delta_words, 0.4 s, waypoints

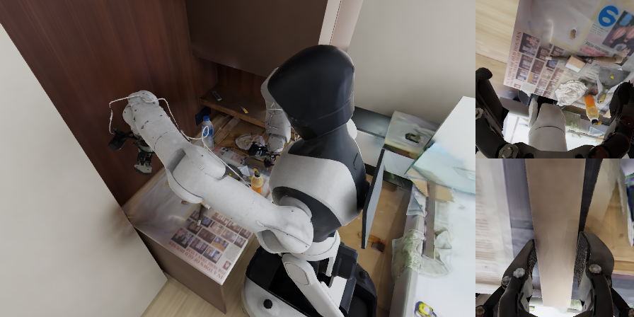R 166 1085 918, -16 99 7, 41 0 91, 44. L -323 721 634, -14 99 2, 16 0 99, 117. Camera 1099, 0 74 67, 100 0 0

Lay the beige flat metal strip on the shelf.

R up 30 tipaway 0 close 20 L right 0 ccw 1 open 1
